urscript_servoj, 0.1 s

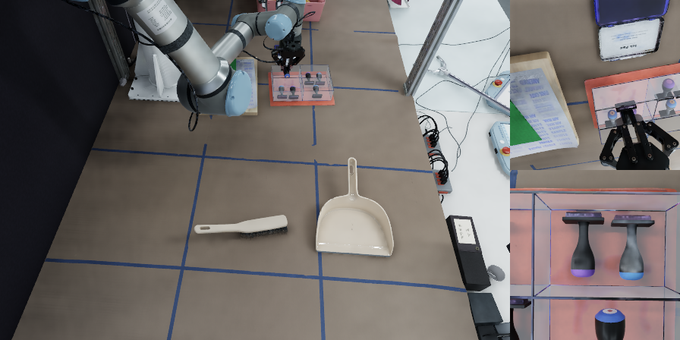R joints 31 -33 71 -88 111 151, 486 19 58, -1 0 -100, -99 -11 1, 13. L joints -41 -104 -100 -163 -126 -177, 413 174 218, 7 -76 -65, 99 -2 14, 37. Camera 417 -1132 1000, -3 57 -82, 100 6 1
servoj([0.5398, -0.5734, 1.2400, -1.5364, 1.9392, 2.6307]) # right
rq_move(217) # right
servoj([-0.7241, -1.8153, -1.7484, -2.8385, -2.1930, -3.0968]) # left
rq_move(146) # left

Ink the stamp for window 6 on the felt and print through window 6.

servoj([0.5648, -0.6066, 1.3840, -1.5945, 1.9647, 2.4208]) # right
rq_move(255) # right
rq_move(144) # left
